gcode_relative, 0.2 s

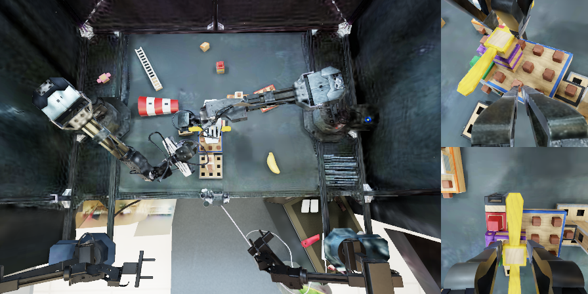R -67 14 128, 4 1 -100, -100 0 -4, 30. L -127 78 122, 55 -64 -53, -82 -53 -21, 0. Camera -310 -5 1035, 19 -1 -98, -1 -100 1

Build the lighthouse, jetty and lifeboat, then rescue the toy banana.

T1 G91 G1 X-0.5 Y-0.2 Z-2.1 A0.0 B0.0 C0.0 S19.6
